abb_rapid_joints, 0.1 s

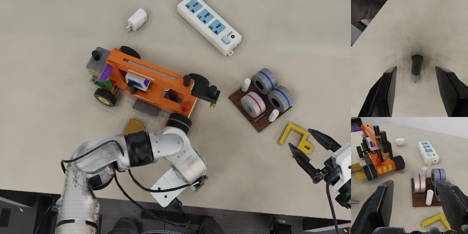R joints -4 -57 -17 0 48 17 55, 305 -216 161, 68 71 -20, 72 -69 0, 46. L joints -77 23 -73 12 36 -60 -69, 235 -12 25, 9 -7 -99, 67 75 1, 42. Camera 60 -6 935, 32 5 -95, 15 -99 0
T_ROB_R: MoveAbsJ [-3.6,-56.8,-16.5,-0.2,48.4,16.8,55.1], vmax, fine, tool0;
T_ROB_R: g_MoveTo 45.6;
T_ROB_L: MoveAbsJ [-77.4,22.7,-72.5,12.5,36.5,-60.2,-69.2], vmax, fine, tool0;
T_ROB_L: g_MoveTo 41.9;

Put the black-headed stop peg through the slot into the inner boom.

T_ROB_R: g_MoveTo 46.6;
T_ROB_L: MoveAbsJ [-75.9,21.9,-72.7,13.8,39.5,-60.3,-67.3], vmax, fine, tool0;
T_ROB_L: g_MoveTo 40.7;
